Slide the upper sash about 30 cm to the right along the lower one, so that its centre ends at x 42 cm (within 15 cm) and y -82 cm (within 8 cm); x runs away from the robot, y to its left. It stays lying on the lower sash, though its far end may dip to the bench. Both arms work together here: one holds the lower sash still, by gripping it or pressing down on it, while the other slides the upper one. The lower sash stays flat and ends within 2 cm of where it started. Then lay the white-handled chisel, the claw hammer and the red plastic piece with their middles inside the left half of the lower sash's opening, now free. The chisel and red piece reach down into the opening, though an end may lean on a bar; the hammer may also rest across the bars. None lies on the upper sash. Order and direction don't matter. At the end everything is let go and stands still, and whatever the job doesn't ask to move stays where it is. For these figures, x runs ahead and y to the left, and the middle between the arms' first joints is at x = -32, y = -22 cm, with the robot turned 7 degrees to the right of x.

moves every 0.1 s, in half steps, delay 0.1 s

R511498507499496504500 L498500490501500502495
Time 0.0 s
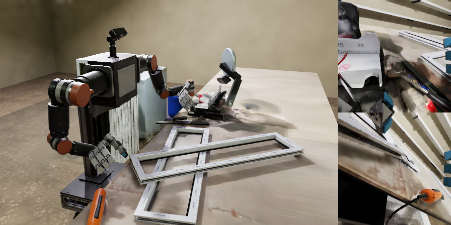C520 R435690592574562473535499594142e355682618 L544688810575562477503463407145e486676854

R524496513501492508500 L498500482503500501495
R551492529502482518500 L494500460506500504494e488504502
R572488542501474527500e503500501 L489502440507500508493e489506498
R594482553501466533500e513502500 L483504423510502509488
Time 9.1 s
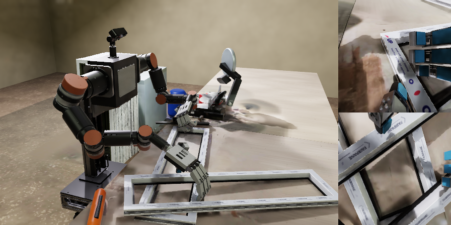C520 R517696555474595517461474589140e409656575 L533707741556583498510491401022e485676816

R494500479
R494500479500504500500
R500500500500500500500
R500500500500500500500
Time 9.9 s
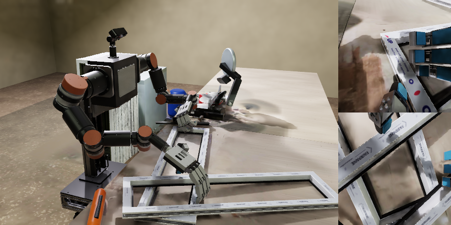C520 R517696554475595517463474589140e409656575 L533707741556583498510491401022e485676816

hold
R499496509 L500500500500500500540
R498492518 L501498502500500500540
R498470518 L499494503500500500524
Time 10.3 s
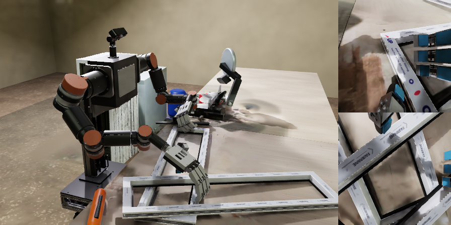C520 R517695556475595517463474589140e409655575 L533707741556583498510491401054e485676817

R497450516 L501490502500500500510
R496432512 L500490500500500500511
R493420509 L500488500500500500508
R476434511 L501482502500500500505
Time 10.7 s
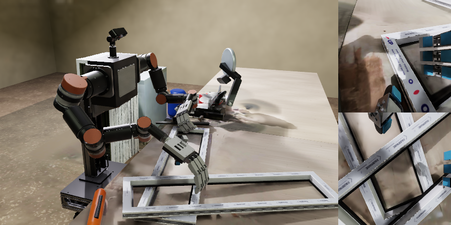C520 R515682559475595517463474589140e409653573 L533705742555583498510492401068e485676817

R460452512 L501474504
R463472509 L507460519499494498496
R474486505e488514502 L512446534499490498500
R488496502e497514510 L521462565499476496482
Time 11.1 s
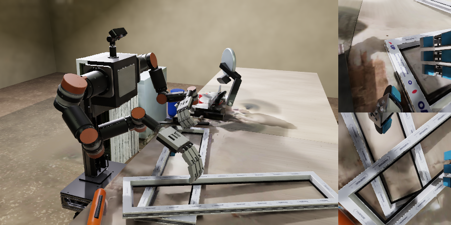C520 R508675561475595517463475589141e407652571 L534697746555583500514491401066e485677820

L531478591496464495486
L534490611496458495484
L537492621498454494482
L536504617499460496491
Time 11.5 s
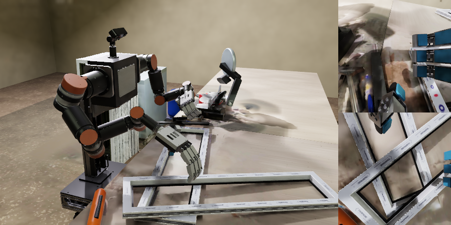C520 R508675561475595517463474589141e407653571 L541693765556582513539488409028e479681828

L533516609499468496493
L527528592499480498500
L521538575500490500500
Re503508509 L514530550500494500500
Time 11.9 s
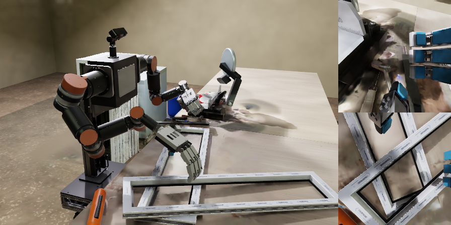C520 R508675561475595517463474589141e407653572 L548698788555580524556486419017e472685837

Re504510511 L506518530
L503508514
L501502504
hold
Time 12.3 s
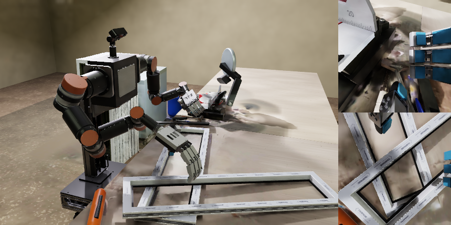C520 R508675561475595517463474589141e408654573 L549700792554580525557486419017e471685840

hold
L500510500
L500520500
L499532498
L499542498
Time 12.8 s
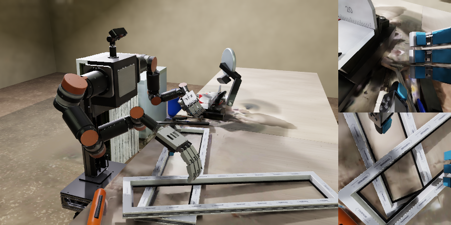C520 R508675561475595517463474589141e408654573 L549703792555580525557486419017e470685840

L497534499
L497522499
L499514498
L499510498
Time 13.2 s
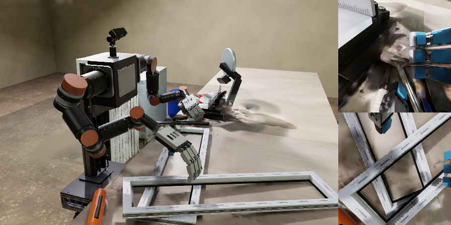C520 R508675561475595517463474589141e408654573 L549709792554580525557486419017e468686839

L498506501500498500496
L497506503
L498506505
L498508507
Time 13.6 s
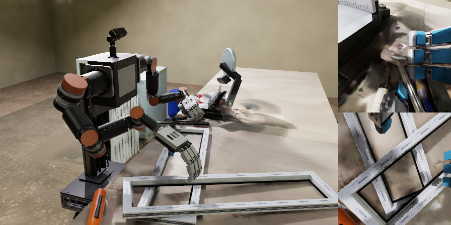C520 R508675561475595517463474589141e408654573 L549710792554580525558486420014e467686839

L499508503
L500508500
L499506498500500500495
L501504497500500500495
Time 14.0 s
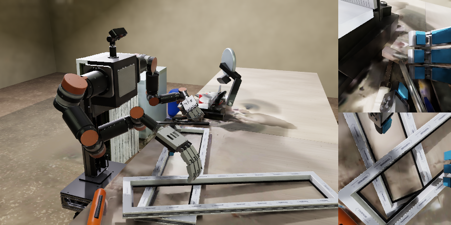C520 R508675561475595517463474589141e408654573 L549712793554580525558486420011e466686839

L499502498500500500494
L500500500500500500493
hold
hold
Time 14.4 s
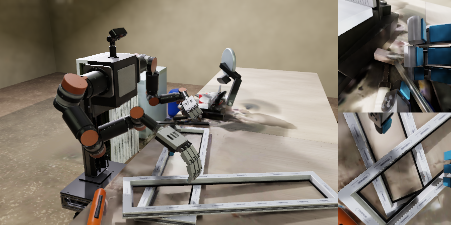C520 R508675561475595517463474589141e408654573 L549712792554580525558486420000e466686839

hold
L500498500
hold
L500488500
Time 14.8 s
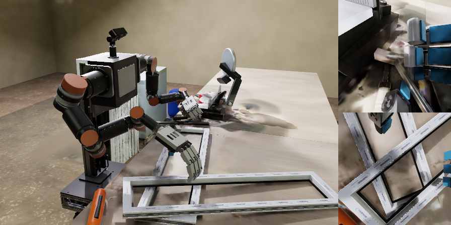C520 R508675561475595517463474589141e408654573 L549712792554580525558486420000e467686839

L500476500
L501456496
L499440492
L502448493
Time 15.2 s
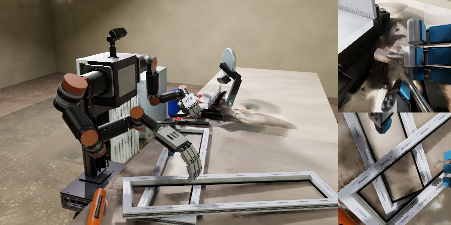C520 R508675561475595517463474589141e408654573 L548703791553581525558486420000e469686839

L502462495
L501480497
L500494500
hold
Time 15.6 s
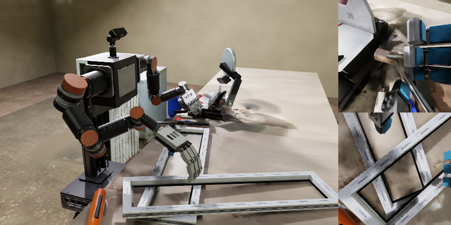C520 R508675561475595517463474589141e408654573 L549699791554580525558486420000e471685839

hold
hold
L498500490
L497498480500502500500
L493496456499504503500
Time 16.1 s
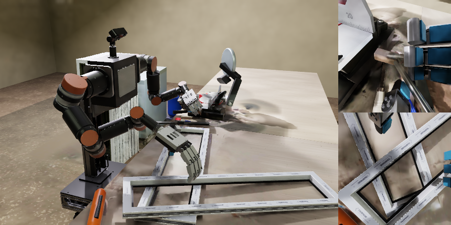C520 R508675561475595517463474589141e408654573 L548698789554580525558486420000e471685837

L490494436499504504500
L485492410499504504500
L482492392497506503500
L479494382497506503500
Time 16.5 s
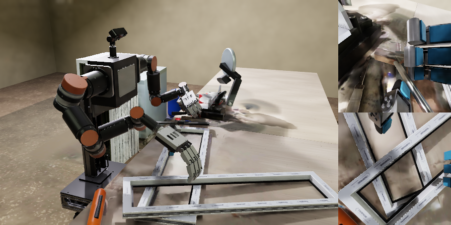C520 R508675561475595517463474589141e408654573 L545698771552582523556487418000e471684827

L477496377498506505500
L476496375498506505500
L478496374498506505500
L478498374498506505500
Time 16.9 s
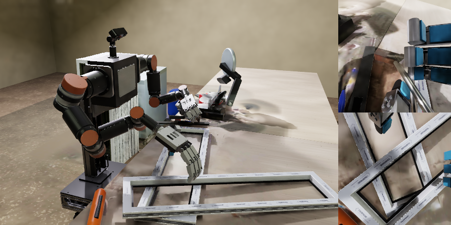C520 R508675561475595517463474589141e408654573 L541698748550584520553489416000e470681814

L476496375498506505500
L476496375498506505500e512474457
L476496375498506505500e521472465
L477498383499508503500
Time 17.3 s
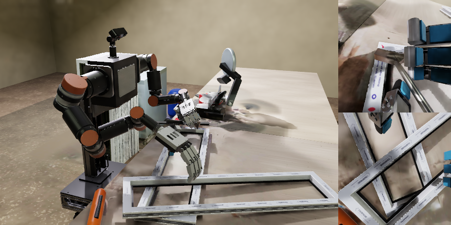C520 R508675561475595517463474589141e408654573 L536698718547587517550490414000e471675800

L478496385499506503500
L481510405
L484522425499504503500e524476485
L489540453e527490505
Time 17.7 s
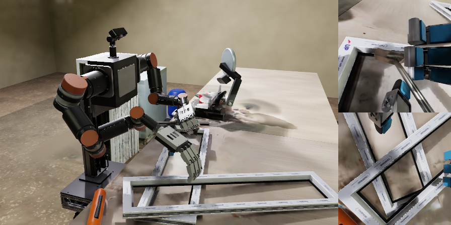C520 R508675561475595517463474589141e408654573 L532700697545588515548490413000e473669791

L498554477
L496544489
L495528493
L499520496e517502517
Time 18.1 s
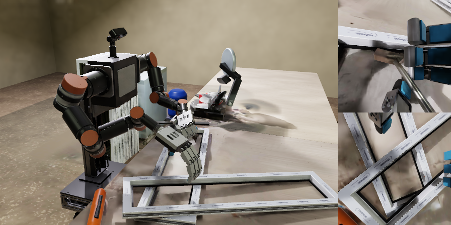C520 R508675561475595517463474589141e408654573 L532709694546588515547490412000e476667791

L497514499e523502522
L501508502502500499531
L500502500500500500531
L500500500500500500518
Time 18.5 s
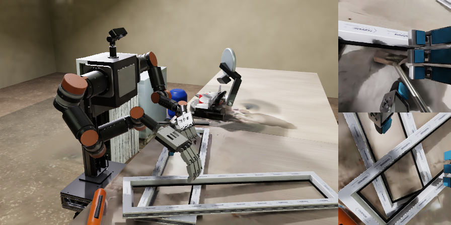C520 R508675561475595517463474589141e408654573 L531711693545588515547490413020e478668793

hold
hold
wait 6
L500486500
L501474502
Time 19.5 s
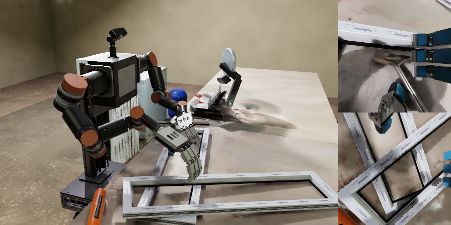C520 R508675561475595517463474589141e408654573 L531710693545588515548491413028e479667794

L501448504
L502424506e537494525
L505424519499502496500e546496539
L506432534501506496500
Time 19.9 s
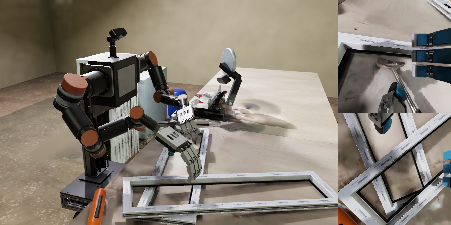C520 R508675561475595517463474589141e408654573 L531698695544588515548491413029e483667798

L507460568503510497500
L512482598502512495500
L512496621502514495500
L511498632503516497500
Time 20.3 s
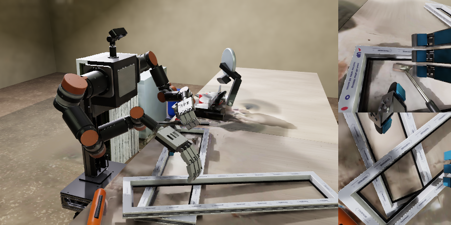C520 R508675561475595517463474589141e408654573 L532690711548587512540490409029e490669811

L511498636503516497500
L511498636503516497500
L513498636503516497500
L513498636503514497500e505496590
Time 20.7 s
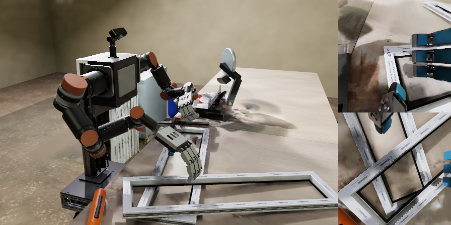C520 R508675561475595517463474589141e408654573 L534689744551586506526491404029e494671836

L511498636503514497500e501492585
L510496635503516497500
L510498635503516497505
L511502636503516497505
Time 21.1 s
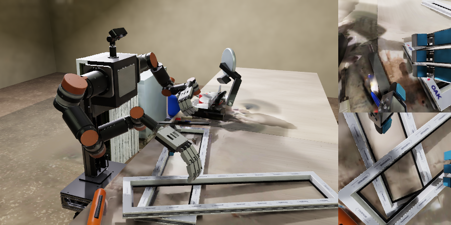C520 R508675561475595517463474589141e408654573 L536688773554584500513492401031e495668854

L509522624503512497500
L508538612504510499500
L505552590504508501500
L505560573502506499500
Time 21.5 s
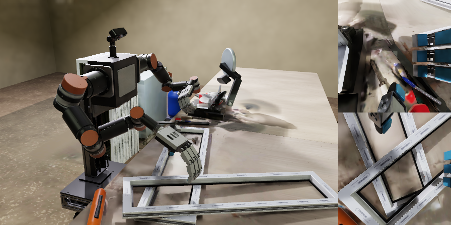C520 R508675561475595517463474589141e408654573 L538695796556583497504494400033e493664867

L501544549
L500526530
L500512513
L499504503
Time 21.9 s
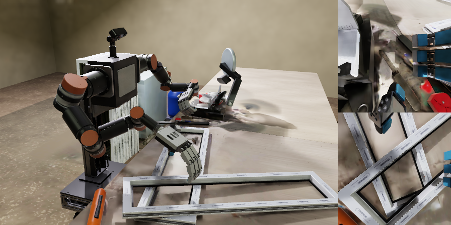C520 R508675561475595517463474589141e408654573 L538701803556583496502494400033e491664870

hold
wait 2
L498510501500502500500
L496518499500504500500
L495530498
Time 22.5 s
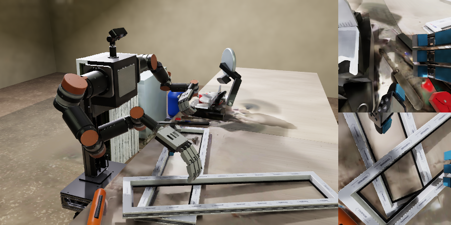C520 R508675561475595517463474589141e408654573 L538704803556583496501494400033e490664869

L496542499500502500500
L496534499
L497522499
L500514500
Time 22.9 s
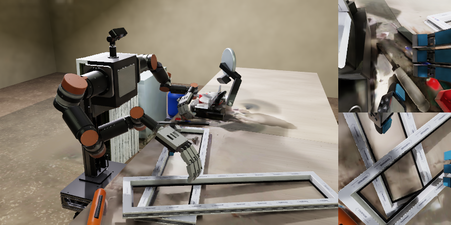C520 R508675561475595517463474589141e408654573 L537710803556583495500494400033e490666868

L500510500
L499504496500500500492
L499502492500500500492
L499504492
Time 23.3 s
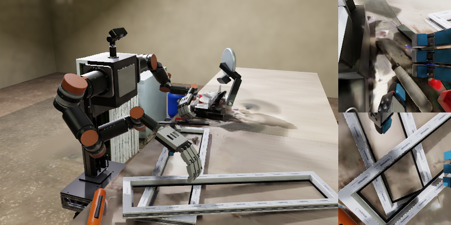C520 R508675561475595517463474589141e408654573 L537712803556583495500494400026e490666867

L499504492
L501504496500500500494
L499502498500500500494
L500502500500500500480
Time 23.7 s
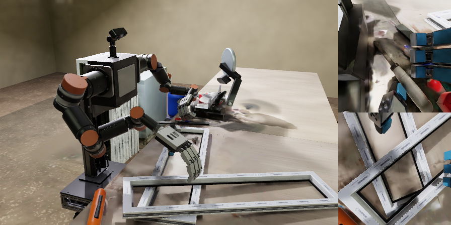C520 R508675561475595517463474589141e408654573 L537712801556583495500494400017e490667867

L500500500500500500483
hold
hold
hold
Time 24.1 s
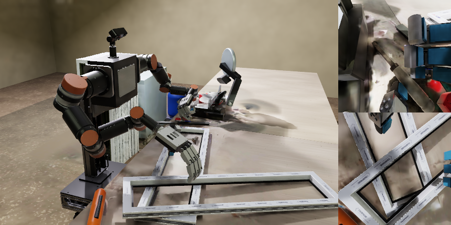C520 R508675561475595517463474589141e408654573 L537712801556583495500494400000e490667867

hold
hold
L500490500
L500482500
L498474488
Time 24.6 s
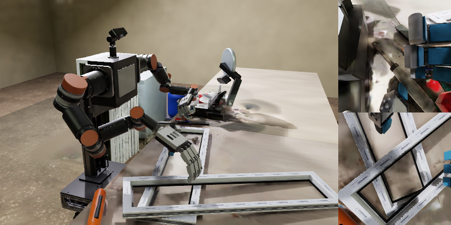C520 R508675561475595517463474589141e408654573 L537710801556583495500494400000e490666867

L495468474
L494458466
L493452464
L495462474
